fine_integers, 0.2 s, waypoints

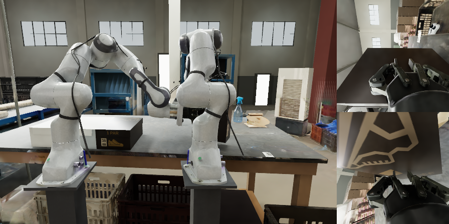R 392 -444 210, -82 -13 -55, 34 66 -67, 44. L 263 -375 212, -10 -99 -4, 1 3 -100, 44. Camera -883 -130 437, 98 -2 -19, -2 -100 0
39225,-44412,21024,-8406,-20564,6240,4376,26343,-37487,21223,-1227,-22121,21347,4408

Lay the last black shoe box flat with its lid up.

34701,-43040,19913,-8055,-19049,7394,4370,30443,-37660,19789,98,-22040,22509,4425
